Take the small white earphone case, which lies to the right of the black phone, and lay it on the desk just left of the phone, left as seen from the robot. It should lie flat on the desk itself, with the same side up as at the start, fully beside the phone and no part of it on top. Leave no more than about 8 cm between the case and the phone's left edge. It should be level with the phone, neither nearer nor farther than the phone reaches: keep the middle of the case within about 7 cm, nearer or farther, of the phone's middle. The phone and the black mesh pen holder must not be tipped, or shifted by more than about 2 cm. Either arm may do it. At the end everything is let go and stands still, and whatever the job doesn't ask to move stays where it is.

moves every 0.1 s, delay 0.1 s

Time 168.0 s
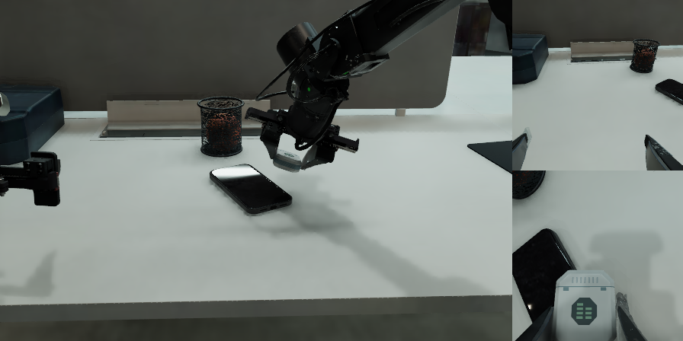C524 R513581445479580556595530494044 L429561400511514598599500489087

R499496501
R499496501
R499496501
R499496501
R499496501
R499497501
R499498500
hold
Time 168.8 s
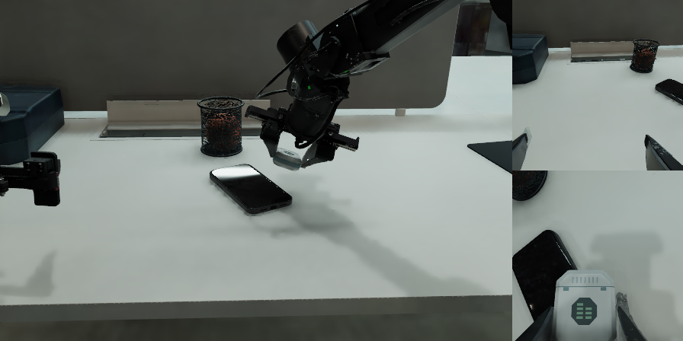C524 R513581445478580557595530494044 L429561400511514598599500489087

hold
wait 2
R489499499501500499490
R479499499501500497490
R468500499502500494490
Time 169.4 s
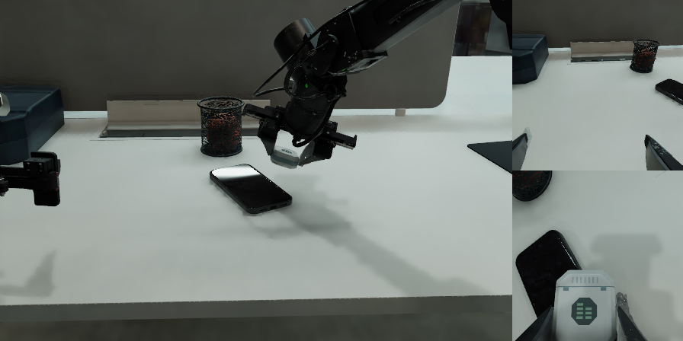C524 R510579445478579558595530495044 L429561400511514598599500489087

R467505497502501492490
R469505496503502491490
R469505497503502490490
R468505499504502490490
